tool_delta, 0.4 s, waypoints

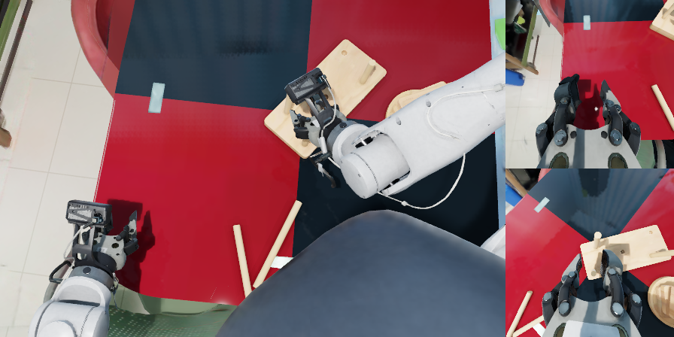R 98 847 360, -43 62 66, 84 1 54, 35. L -255 867 144, 10 57 82, 99 0 -12, 35. Camera 997, 0 96 27, 100 0 0

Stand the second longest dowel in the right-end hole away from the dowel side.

R494411471492454510501 L500500500500500500501
